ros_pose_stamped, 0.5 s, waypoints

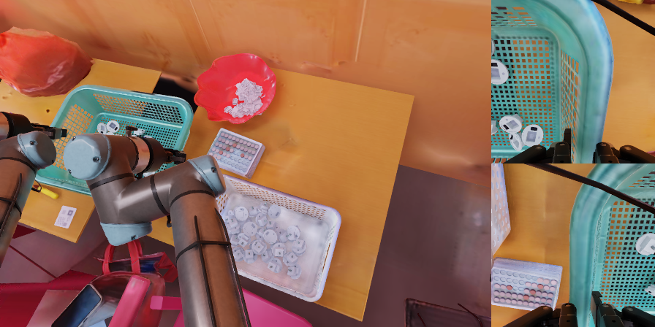R 580 270 128, 42 1 -91, -1 100 0, 20. L 574 634 126, 42 0 -91, -1 100 0, 22. Camera 331 -132 865, 32 27 -91, 28 -94 -18
right_pose: {position: {x: 0.5802, y: 0.2701, z: 0.1278}, orientation: {x: -0.006, y: 0.976, z: 0.002, w: 0.216}}
right_gripper: {position: 0.0198}
left_pose: {position: {x: 0.5743, y: 0.6336, z: 0.1257}, orientation: {x: -0.006, y: 0.977, z: 0.001, w: 0.213}}
left_gripper: {position: 0.0225}

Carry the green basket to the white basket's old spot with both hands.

right_pose: {position: {x: 0.6268, y: 0.1384, z: 0.2131}, orientation: {x: 0.003, y: 0.976, z: 0.002, w: 0.218}}
right_gripper: {position: 0.0000}
left_pose: {position: {x: 0.6293, y: 0.5024, z: 0.2099}, orientation: {x: 0.003, y: 0.977, z: 0.002, w: 0.215}}
left_gripper: {position: 0.0000}
